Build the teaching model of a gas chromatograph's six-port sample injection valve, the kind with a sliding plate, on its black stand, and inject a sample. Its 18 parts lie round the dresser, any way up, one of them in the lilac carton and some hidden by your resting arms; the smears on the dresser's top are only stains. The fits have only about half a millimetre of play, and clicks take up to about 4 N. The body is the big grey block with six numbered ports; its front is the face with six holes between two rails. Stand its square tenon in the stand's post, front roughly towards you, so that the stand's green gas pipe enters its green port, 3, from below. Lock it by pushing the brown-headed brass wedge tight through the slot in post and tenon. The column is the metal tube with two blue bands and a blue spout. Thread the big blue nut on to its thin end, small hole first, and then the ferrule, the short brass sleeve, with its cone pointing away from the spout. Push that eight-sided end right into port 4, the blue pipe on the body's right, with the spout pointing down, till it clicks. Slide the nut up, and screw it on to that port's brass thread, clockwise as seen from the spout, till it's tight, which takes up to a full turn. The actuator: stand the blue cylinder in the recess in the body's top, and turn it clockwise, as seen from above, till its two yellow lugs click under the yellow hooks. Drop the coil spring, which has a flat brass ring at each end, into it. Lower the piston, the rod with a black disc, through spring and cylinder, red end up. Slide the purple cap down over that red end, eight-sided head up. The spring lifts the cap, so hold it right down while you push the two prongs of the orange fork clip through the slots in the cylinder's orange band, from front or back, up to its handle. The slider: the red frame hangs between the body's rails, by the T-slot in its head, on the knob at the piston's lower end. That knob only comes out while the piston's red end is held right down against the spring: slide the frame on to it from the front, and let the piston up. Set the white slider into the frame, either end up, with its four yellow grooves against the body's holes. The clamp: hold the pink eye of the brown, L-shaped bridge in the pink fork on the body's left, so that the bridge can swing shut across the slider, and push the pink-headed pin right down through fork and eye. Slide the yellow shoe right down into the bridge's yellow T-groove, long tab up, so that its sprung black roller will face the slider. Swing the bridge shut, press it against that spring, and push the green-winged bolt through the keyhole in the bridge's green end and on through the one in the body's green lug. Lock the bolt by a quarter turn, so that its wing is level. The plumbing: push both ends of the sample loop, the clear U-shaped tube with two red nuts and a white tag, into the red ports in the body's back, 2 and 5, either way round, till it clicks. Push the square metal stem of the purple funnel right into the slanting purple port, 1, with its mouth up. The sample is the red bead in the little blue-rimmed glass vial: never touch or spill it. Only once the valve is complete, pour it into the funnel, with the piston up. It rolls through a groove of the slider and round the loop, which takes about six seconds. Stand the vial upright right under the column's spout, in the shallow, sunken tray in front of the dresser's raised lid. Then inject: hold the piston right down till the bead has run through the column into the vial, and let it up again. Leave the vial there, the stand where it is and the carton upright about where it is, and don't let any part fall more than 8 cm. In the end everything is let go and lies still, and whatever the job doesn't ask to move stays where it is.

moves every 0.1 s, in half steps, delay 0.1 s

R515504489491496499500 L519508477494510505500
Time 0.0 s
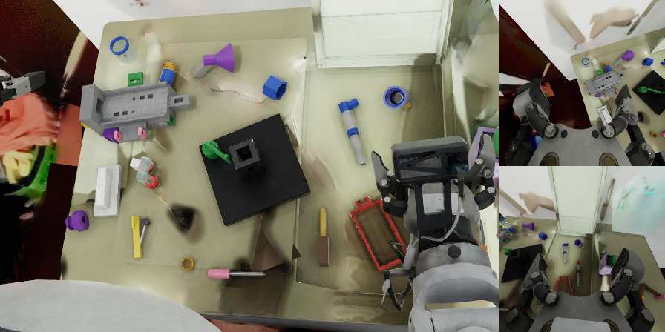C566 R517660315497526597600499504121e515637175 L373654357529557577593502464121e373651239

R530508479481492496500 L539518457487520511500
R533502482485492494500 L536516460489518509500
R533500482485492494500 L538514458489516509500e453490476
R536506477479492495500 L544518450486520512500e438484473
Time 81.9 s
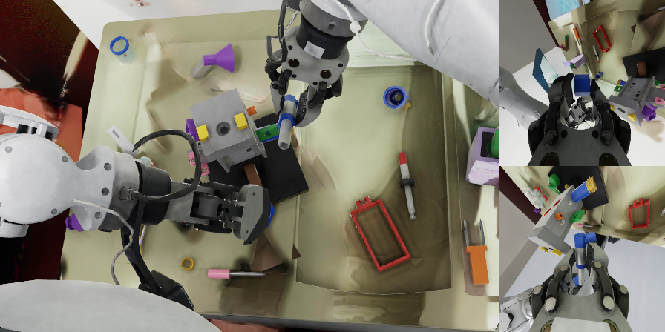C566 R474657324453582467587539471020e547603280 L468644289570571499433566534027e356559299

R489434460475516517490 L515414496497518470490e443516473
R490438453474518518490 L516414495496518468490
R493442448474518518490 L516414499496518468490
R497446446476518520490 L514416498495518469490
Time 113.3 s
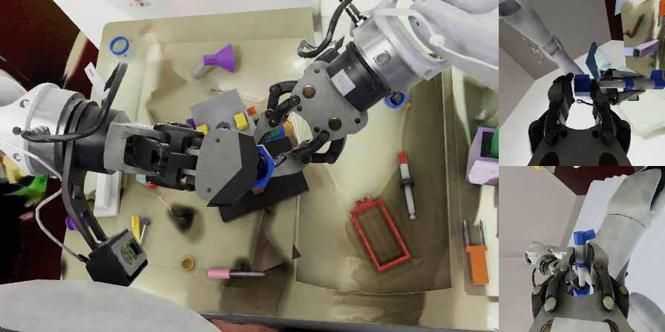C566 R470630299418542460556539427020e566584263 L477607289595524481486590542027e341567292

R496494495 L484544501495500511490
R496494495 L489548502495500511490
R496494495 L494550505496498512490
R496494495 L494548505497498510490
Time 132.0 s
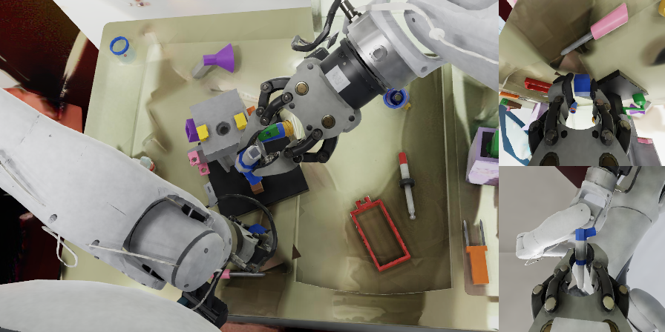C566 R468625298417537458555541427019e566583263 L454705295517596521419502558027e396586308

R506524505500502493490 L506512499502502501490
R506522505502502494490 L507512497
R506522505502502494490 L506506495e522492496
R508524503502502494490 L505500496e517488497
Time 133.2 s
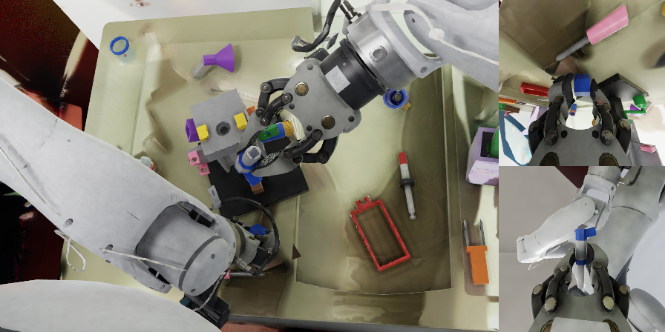C566 R468625297417537458555540427019e566583263 L454707296515596522419499559027e401585307

R506522505500502493490 L506498495
R508522503500502493490 L504500498
R506524505502502494490 L502500497
R506524505502502494490 L502498497
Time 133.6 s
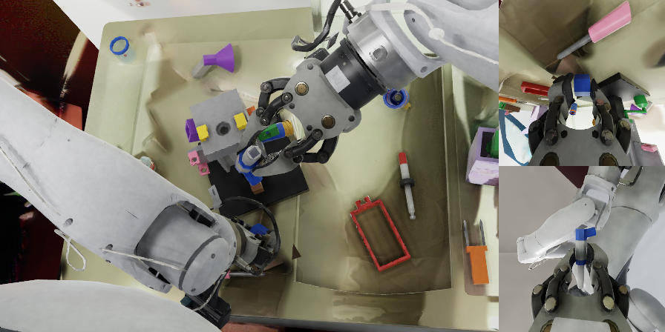C566 R468625298417537458555540427019e566583263 L454707296516596522419500559027e401585307

R506524505502502494490
R508524503500502493490
R508524503500502493490
R506522505502502494490
R506522505502502494490
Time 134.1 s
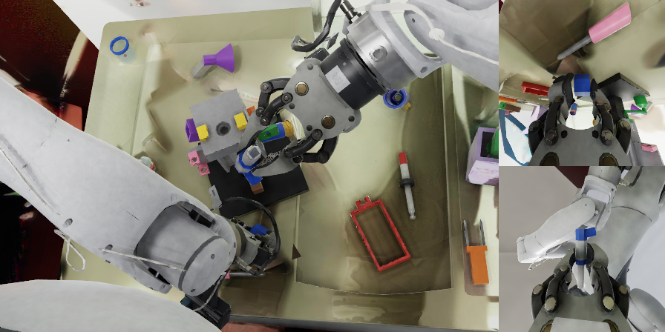C566 R468625298417537458555540427019e566583263 L454707296516596522419500559027e401585307

R508524503500502493490
R508524503500502493490 L506504499
R506522505502502494490 L510510500499500502490
R506522505502502494490 L510512500
R508522503502502494490 L506506502e515496496
R508522503500502493490 Le511492498
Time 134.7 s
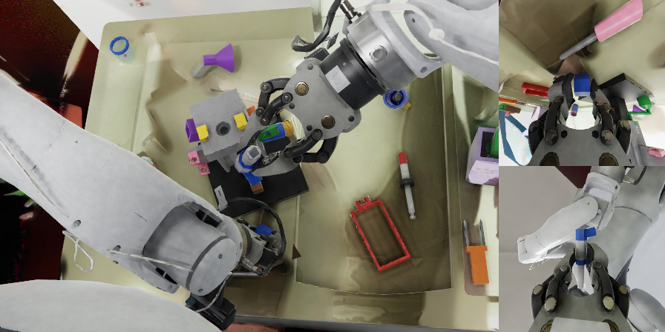C566 R468625298417537458555541427019e566583263 L456708295516596521419500559027e403586306

R506524505500502493490 L499500504
R506524505502502494490 L499502504
R506522505502502494490
R508524506502502494490
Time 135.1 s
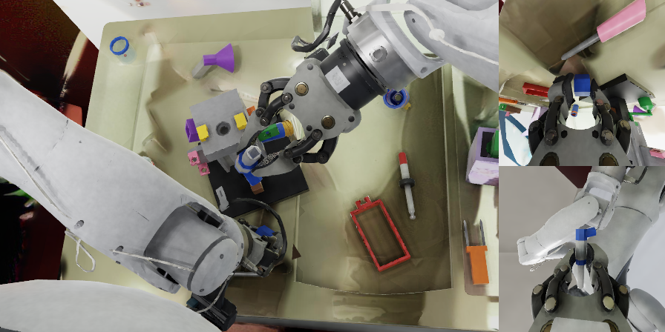C566 R468625297417537458555541427019e566583263 L456708295516596521419500559027e404585306

R508524506500502493490
R506524505500502493490
R508522503502502494490
R508522503502502494490
R506524505500502493490
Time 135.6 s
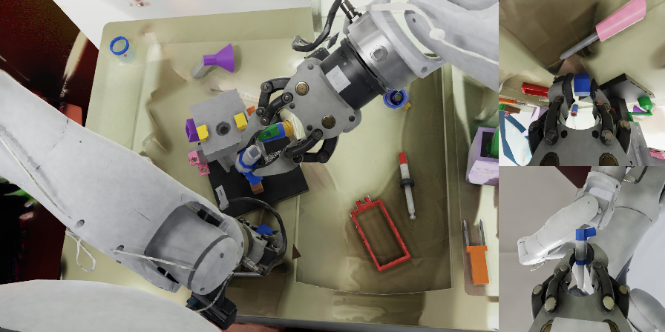C566 R468625298417537458555541427019e566583263 L456708296516596522419500559027e404585306

R506524505500502493490
R506522505502502494490
R506522505502502494490
R506524505502502494490 L500500500498500499514
R508524503500502493490 L500500500498500499513
R508524503500502493490 L499500502500500500511
R506522505502502494490 L499498502
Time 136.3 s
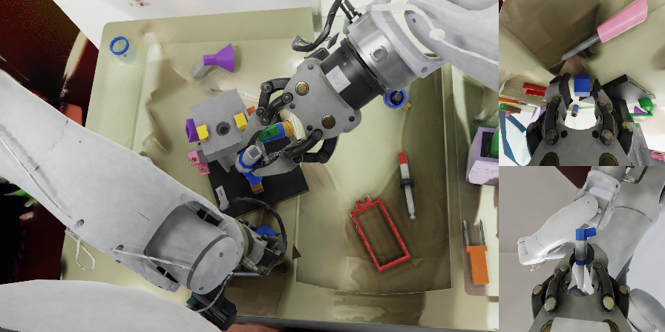C566 R468625298417537458555540427019e566583263 L456709295516596521419501559038e404585306

R506522505502502494490
R508522503500502493490
R508524503500502493490
R506522505502502494490
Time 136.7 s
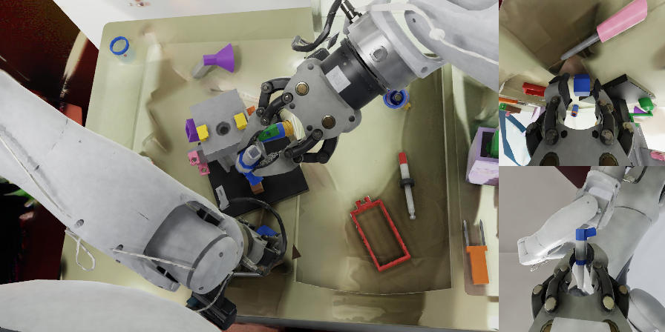C566 R468625298417537458555540427019e566583263 L456709295516596521419501559039e404584306

R506522505502502494490
R506524505502502494490 L493466493
R506524505502502494490 L488432486
R508524503500502493490 L496448492
R508524503500502493490 L501482498e503478500
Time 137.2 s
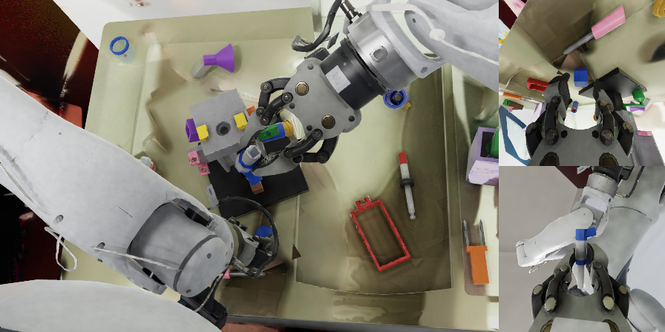C566 R468625298417537458555541427019e566583263 L455701294516597521419500559039e402580307

R508522503502502494490 Le508492499
R506522505502502494490
R506522505500502493490
R506524505500502493490
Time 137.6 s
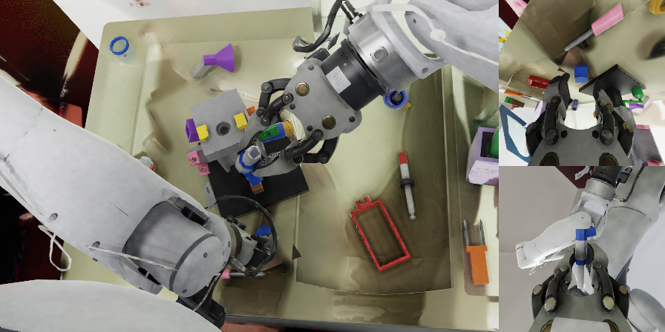C566 R468625297417537458555540427019e566583263 L455700294516596521419501559039e402578307

R506524505502502494490
R506522505502502494490
R506524505502502494490
R508524506500502493490
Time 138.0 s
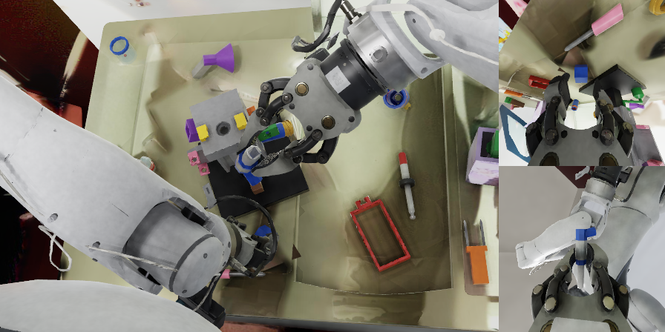C566 R468625298417537458555540427019e566583263 L455700294516596521419501559039e402578307

R508524506500502493490
R506522505502502494490
R508522503502502494490
R508524503502502494490
R508524503500502493490
R508524503500500493490
R506522505502500494490
R506524505503502492490
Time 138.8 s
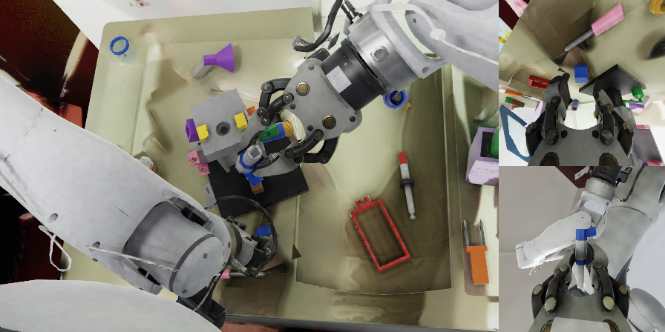C566 R468625297417537458555540427019e566583263 L455700294516596521419501559039e402578307

R506524505501502491490
R506522505500502493490
R506520505
R506522505
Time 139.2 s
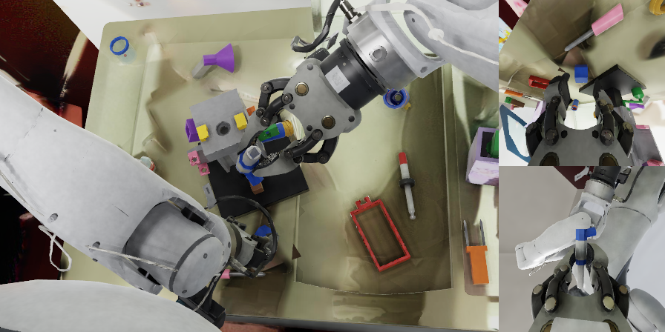C566 R468625298417538458555540427019e566583263 L455700294516596521419501559039e402578307

R506522505
R518506516502504494490 L500494503499484502512
R529488528501504491490 L502490504499468502512
R537480537503506490490 L508488503497462500508
R536480539505506489490e494454501 L506488502497460500500e512498497
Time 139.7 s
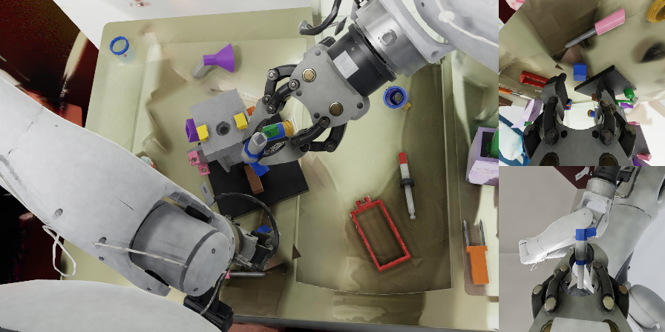C566 R471621300417538459555539426019e566581263 L454699294511597523411499546050e401580307

R535480537505506489490e492446504 L506488505498460499500e524488495
R536484536504504488490 L506486509502466501500
R526496526503504490490 L505492506500478500500
R514514515501504491490 L508492503499476502500e519488494
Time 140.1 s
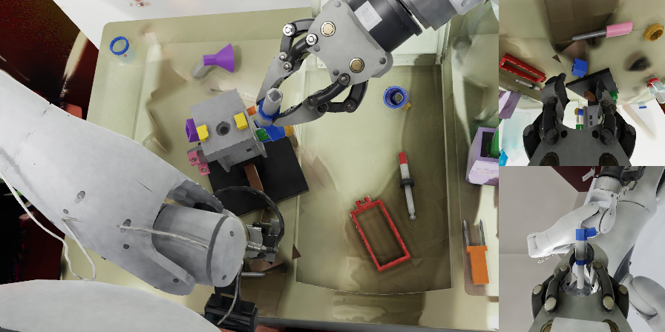C566 R476613306418541461555539426019e565573263 L455696295505597524402499522051e403580306

R508522506500502493490e492472504 L504490505499466502500e525486493
R508524506500502493490e488466506 L507490510502464501500
R510524507501502491490 L505494506500462500500
R510520507503502492490 L508498503500462500500
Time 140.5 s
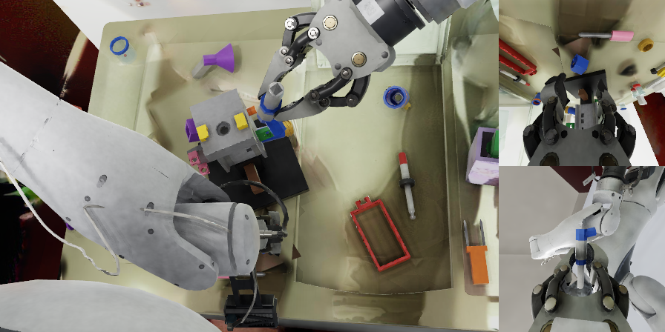C566 R477613306418541461555539426019e564569263 L455695295498597523400498498051e406579306

R510522507502502494490 L507502500500462500500
R510522507500502493490e486472505 L508506499500462500500
R508524506500502493490e484464505 L507510497500462500500
R511524505501502491490 L507512497501462498500e496540499
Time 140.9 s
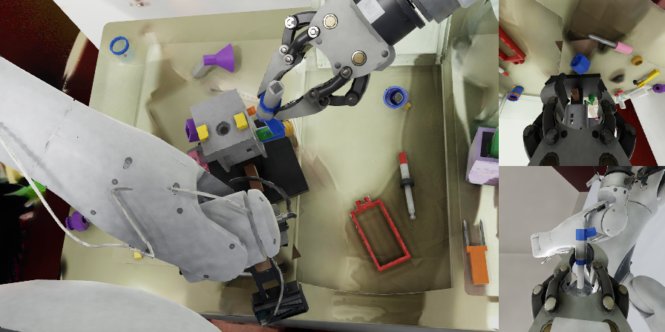C566 R476613306417540461554539426019e563566264 L456695295491597522405498470051e407582305

R511522505501502491490 L507514497501462498500e493546500
R509522504500502493490 L505516494501460498500
R508522506500502493490e488478503 L506516495501460498500
R508522506502502494490e484472505 L506516495500462500500
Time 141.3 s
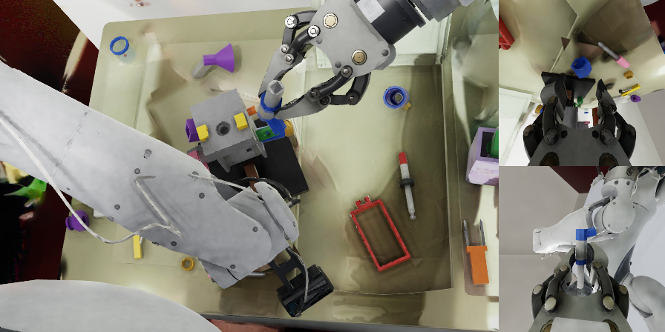C566 R477613306417541461554539426019e562563264 L456698295485597520417499444051e407589305

R511522505501502491490 L507514497500462500500
R511522505500502493490 L508514496501462498500e499534494
R509522504500502493490 L508514496501462498500e500532493
R509522504500502493490e493490503 L504510495498476499500
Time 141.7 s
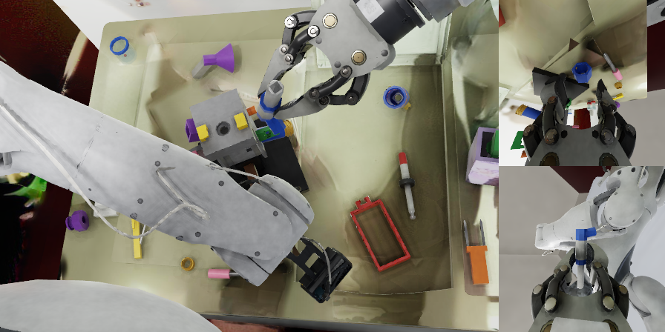C566 R477613306417541461554539426019e560560265 L457701294480597517436500423051e408594303

R509522504502502494490e493490503 L502504501500494500500
R509522504503500492490
R509520504500502493490
R509520504500502493490
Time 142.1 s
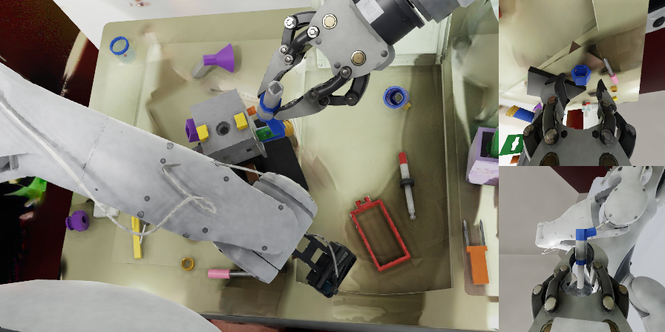C566 R476613306418541461554539426019e559558265 L458701293479597515441500419051e408596303

R511522505500502493490
R511522505502502494490
R511522505502502494490
R511522505500502493490
R511522505500502493490
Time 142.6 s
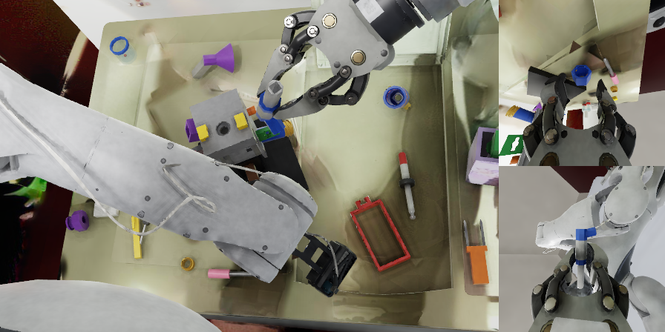C566 R476613306417541461554539426019e559558265 L458702294479597515441500419051e408597303

R511522505500502493490
R511524505500502493490
R509524504500502493490
R509522504503502492490 L499514502
R509522504503502492490 L496524502
R511520505500502493490 L494526501
R511522505500502493490 L497516500
R511522505502502494490 L497514500497502500500
